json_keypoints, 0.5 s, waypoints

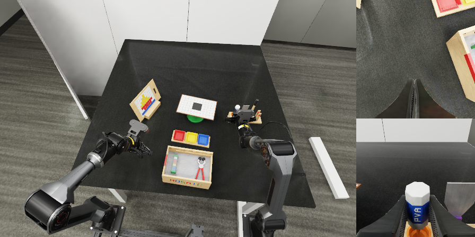R 554 -268 119, 98 7 -16, 8 -100 0, 24. L 266 206 190, 43 -19 -88, -41 -91 0, 0. Camera -137 33 999, 57 2 -82, 6 -100 2
{"right": {"points": [436.1, -277.0, 137.6, 552.6, -246.2, 118.6, 555.9, -289.9, 118.6]}, "left": {"points": [215.3, 229.7, 295.7, 262.2, 197.3, 189.7, 270.4, 215.6, 189.6]}}

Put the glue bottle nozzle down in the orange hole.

{"right": {"points": [442.3, -276.5, 102.6, 559.4, -257.6, 81.9, 560.9, -277.6, 82.0]}, "left": {"points": [215.2, 229.7, 295.5, 262.0, 197.3, 189.4, 270.3, 215.5, 189.4]}}
